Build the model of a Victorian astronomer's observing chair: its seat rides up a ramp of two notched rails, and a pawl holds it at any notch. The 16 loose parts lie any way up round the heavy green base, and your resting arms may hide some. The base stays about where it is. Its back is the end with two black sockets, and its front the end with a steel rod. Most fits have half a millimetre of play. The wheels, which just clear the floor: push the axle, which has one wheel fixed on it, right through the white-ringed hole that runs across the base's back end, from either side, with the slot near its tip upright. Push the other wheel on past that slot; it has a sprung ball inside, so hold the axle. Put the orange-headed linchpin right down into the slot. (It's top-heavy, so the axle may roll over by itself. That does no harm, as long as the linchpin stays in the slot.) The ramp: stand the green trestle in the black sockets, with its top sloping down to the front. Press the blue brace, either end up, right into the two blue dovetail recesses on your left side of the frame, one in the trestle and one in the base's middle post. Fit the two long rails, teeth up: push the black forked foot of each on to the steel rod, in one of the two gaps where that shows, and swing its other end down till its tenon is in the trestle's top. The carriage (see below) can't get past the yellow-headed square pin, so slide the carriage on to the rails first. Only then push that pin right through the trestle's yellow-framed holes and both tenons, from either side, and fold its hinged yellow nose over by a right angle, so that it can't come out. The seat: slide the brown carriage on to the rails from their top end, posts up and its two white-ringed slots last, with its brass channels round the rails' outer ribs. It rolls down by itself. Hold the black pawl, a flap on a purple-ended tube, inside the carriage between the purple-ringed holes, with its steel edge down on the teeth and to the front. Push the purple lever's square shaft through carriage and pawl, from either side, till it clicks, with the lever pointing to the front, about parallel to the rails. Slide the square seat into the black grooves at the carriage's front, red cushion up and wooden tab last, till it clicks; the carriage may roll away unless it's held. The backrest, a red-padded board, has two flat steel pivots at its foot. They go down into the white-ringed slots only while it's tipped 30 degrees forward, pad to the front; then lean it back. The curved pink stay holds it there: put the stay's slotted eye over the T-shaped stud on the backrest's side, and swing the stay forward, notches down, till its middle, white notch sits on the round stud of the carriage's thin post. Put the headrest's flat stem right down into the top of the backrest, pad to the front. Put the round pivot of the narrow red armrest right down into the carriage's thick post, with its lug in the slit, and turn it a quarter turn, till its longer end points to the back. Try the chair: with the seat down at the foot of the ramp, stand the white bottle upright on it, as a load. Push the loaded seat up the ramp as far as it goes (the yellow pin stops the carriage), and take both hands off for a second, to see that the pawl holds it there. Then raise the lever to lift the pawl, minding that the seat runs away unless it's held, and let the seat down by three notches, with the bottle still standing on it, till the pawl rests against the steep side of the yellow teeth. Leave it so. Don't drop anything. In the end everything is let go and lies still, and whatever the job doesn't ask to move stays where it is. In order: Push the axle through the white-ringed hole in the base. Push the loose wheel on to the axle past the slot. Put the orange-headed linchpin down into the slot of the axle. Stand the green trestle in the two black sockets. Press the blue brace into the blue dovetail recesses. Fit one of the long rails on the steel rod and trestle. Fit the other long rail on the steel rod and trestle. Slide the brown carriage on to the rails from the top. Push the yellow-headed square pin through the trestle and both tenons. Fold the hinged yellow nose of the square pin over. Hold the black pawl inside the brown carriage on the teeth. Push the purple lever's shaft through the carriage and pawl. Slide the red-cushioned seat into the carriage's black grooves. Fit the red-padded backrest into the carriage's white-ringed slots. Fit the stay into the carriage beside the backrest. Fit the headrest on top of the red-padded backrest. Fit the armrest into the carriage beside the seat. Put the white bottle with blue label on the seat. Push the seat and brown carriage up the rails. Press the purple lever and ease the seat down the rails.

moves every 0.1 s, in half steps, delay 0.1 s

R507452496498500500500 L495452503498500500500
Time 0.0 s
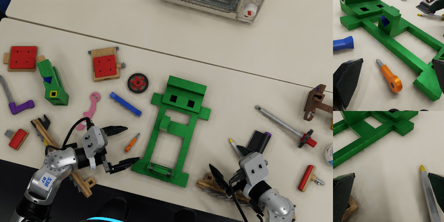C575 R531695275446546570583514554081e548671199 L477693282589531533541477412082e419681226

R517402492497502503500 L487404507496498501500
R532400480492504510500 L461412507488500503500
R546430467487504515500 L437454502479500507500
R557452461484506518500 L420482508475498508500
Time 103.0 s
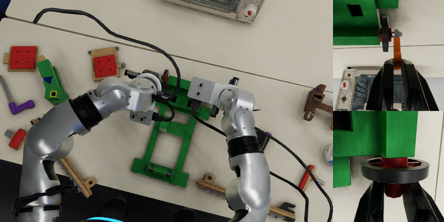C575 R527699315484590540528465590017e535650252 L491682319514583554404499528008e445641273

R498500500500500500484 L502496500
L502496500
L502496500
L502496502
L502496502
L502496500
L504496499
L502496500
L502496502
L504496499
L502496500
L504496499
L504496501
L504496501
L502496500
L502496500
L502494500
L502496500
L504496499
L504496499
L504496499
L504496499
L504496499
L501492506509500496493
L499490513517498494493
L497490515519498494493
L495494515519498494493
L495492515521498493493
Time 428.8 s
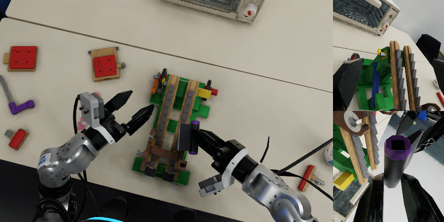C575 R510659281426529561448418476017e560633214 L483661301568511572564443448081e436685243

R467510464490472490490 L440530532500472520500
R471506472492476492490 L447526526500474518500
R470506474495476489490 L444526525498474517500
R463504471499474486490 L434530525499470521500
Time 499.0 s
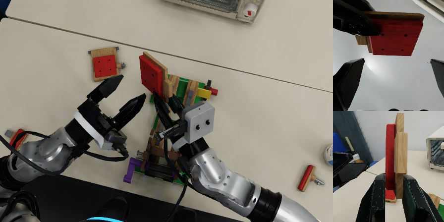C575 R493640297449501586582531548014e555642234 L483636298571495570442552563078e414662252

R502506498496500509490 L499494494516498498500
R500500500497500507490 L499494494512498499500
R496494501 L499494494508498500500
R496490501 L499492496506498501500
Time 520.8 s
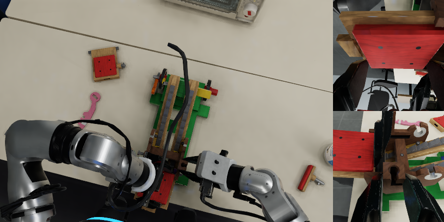C575 R504672266417550524527500596020e560636215 L498674253546587481528507596066e439635272

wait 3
L502498510504498499490
L504498516
L504498518505496497490
L504498518507496496490
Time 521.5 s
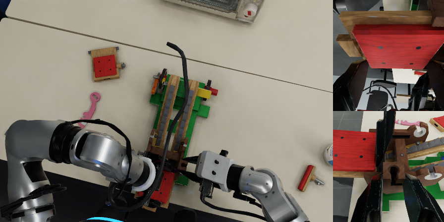C575 R504672266417550524527500596020e560636215 L498674255546587482528506596066e439634272

L503498512506498499490e493486497
L502498508e495484497
L501498506
L501498504
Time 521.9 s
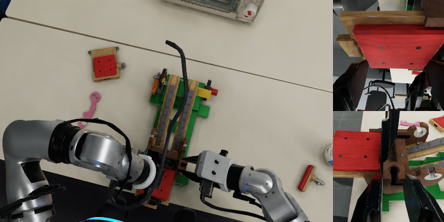C575 R504672266417550524527500596020e560636215 L498674256546587483527504596066e439633272

hold
hold
hold
hold
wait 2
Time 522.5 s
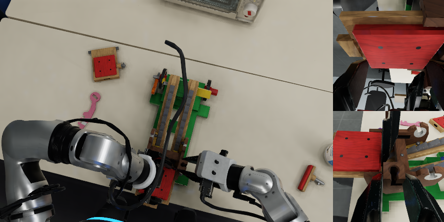C575 R504672266417550524527500596020e560636215 L498674256546587484527504596066e439633272

L501500504503498497490
L503500503507496496490
L503500505505498497490
L504500507
L505500511
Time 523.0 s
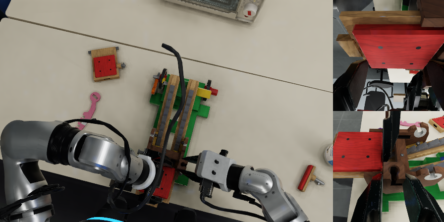C575 R504672266417550524528500596020e560636215 L498674256547587487527500596066e439633272

L505500515
L506500517
L506500517e498492498
L506498517e498492498
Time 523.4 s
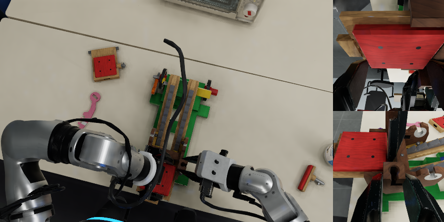C575 R504672266417550524528500596020e560636215 L499674258547587486527501596066e439633272

L506500519
L506500519
L506500517
L505500511
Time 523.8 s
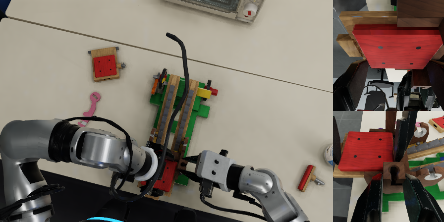C575 R504672266417550524528500596020e560636215 L499674260547587485527501596066e439632272

L504500509
L501500506
L501500506
L501500506
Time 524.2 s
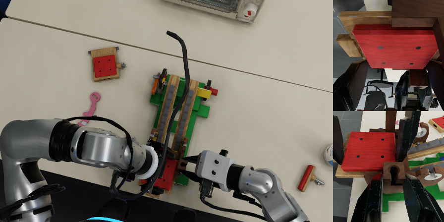C575 R504672266417550524528500596020e560636215 L499674261547587486527501596066e439632272

L503500505
L503500505
L501500506
L501500504
L503500503
L503500503
R497502497498498500490 L502500510
R496502491 L503500514502496498490
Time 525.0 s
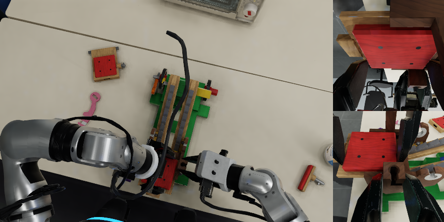C575 R504672266417550524527500596020e560636215 L500674261547587486527501596066e439632272

R493502489496496501490 L504500520
R493502487496496501490 L506500525503494497490
R493504487495494503490 L507498529504496499490
R493504487495494503490 L507498533506494499490
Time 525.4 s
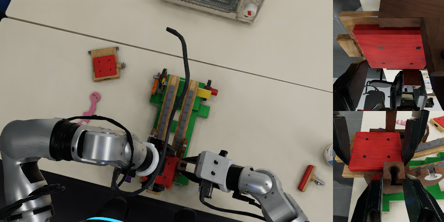C575 R504672266417550524527500596020e560636215 L500674263548587486527501596066e439632272

R493504485495494503490 L507498533506494499490
R492504483495494503490 L508496535507494496490
R492504481493492504490 L506496538508494498490
R489506480493492504490 L504496538510492498490e497482497
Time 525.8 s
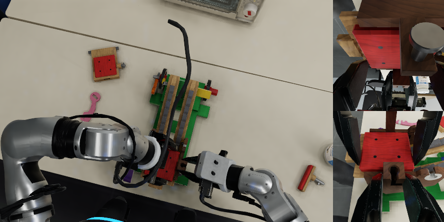C575 R504672266417550524527500596020e560636215 L501675266548587486526501597066e439632272

R489506480493492504490 L504494536512492497490e495480495
R488506476490490502490 L504494538513490495490
R488508472488488503490 L503492542515486495490
R487508468489488505490 L504490546517486494490
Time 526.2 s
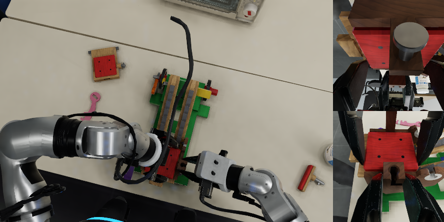C575 R504672266417550524527499596020e560636215 L501674267548587486527501596066e439630271

R487508470489488505490 L504490546517486494490
R487508470489488505490 L504492546517486494490
R487508470489488505490 L504492546517486494490e495486495
R487508470489488505490 L504492546517486494490e495486495
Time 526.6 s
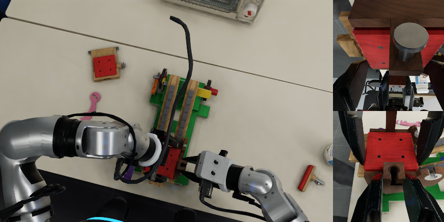C575 R504672266417550524528499596020e560636215 L501674267548587486527501596066e439630271

R487508470489488505490 L504492544518486496490
R487508470489488505490 L504492544518486496490
R487508470489488505490 L504492544517486494490
R487508470489488505490 L504492544515486495490
